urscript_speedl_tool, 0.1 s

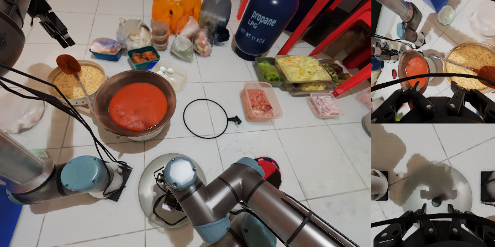R 31 663 55, 0 100 -1, -96 1 29, 64. L -421 441 554, 44 85 -30, -70 53 48, 88. Camera 773, 10 88 46, 99 -12 0

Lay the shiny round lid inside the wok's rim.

speedl(in_tool([-0.002, 0.000, 0.061, 0.00, 0.00, 0.00]), a=5) # right
rq_move(68) # right
speedl(in_tool([0.000, 0.000, 0.000, 0.00, 0.00, 0.00]), a=5) # left
rq_move(1) # left
